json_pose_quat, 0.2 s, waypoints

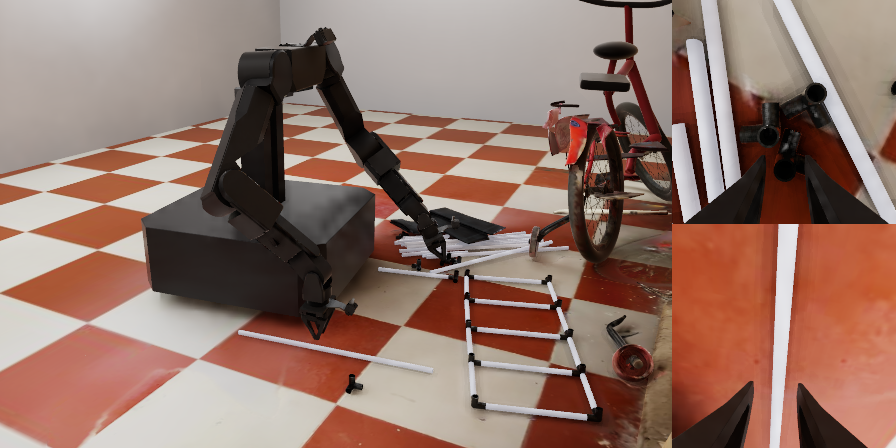R 330 -373 53, 1 0 -100, -1 -100 0, 33. L 534 310 31, 44 16 -88, 34 -94 0, 31. Base. Camera 852 -1697 878, -32 88 -34, 94 34 0
{"right": {"position": [0.330, -0.373, 0.053], "rotation": [0.002, -1.000, 0.005, -0.003], "gripper": 0.033}, "left": {"position": [0.534, 0.310, 0.031], "rotation": [0.042, -0.956, -0.167, -0.236], "gripper": 0.031}, "base": [0.000, 0.000, 0.000]}

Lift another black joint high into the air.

{"right": {"position": [0.329, -0.373, 0.054], "rotation": [0.003, -1.000, 0.005, -0.003], "gripper": 0.034}, "left": {"gripper": 0.032}}
